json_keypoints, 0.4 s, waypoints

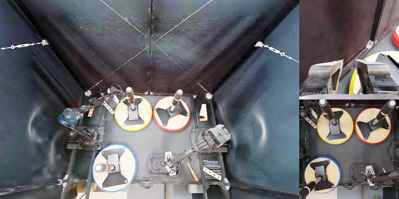R -190 -158 58, -4 5 -100, -99 -17 3, 11. L 375 229 137, 61 -68 -41, -75 -66 0, 19. Camera -217 9 1240, 43 -1 -90, 2 -100 2
{"right": {"points": [-185.2, -164.0, 177.6, -175.2, -155.6, 57.4, -205.4, -160.7, 58.4]}, "left": {"points": [302.2, 311.3, 186.4, 360.2, 216.4, 137.4, 389.6, 242.4, 137.4]}}

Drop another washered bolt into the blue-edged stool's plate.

{"right": {"points": [-180.8, -167.3, 170.4, -168.8, -160.3, 50.2, -198.7, -165.4, 50.8]}, "left": {"points": [302.1, 311.4, 186.4, 360.1, 216.5, 137.3, 389.4, 242.4, 137.3]}}
